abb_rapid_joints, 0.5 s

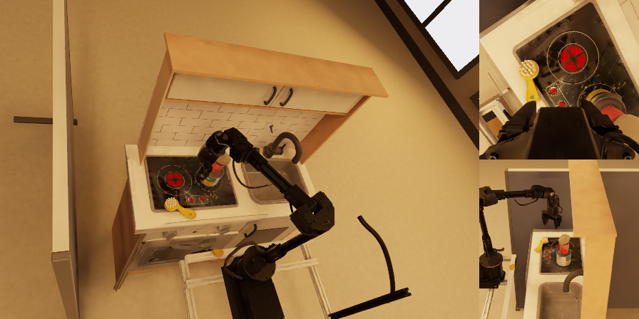R joints 26 -5 13 5 75 -34, 257 136 149, 4 10 -99, 85 -53 -2, 48. Camera -191 503 912, 46 -48 -75, -27 -88 40
MoveAbsJ [25.6,-5.2,13.2,4.8,74.8,-34.2], vmax, fine, tool0;
g_MoveTo 48.5;

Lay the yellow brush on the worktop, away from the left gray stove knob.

MoveAbsJ [36.9,-1.3,18.6,1.9,67.5,-26.4], vmax, fine, tool0;
g_MoveTo 51.0;
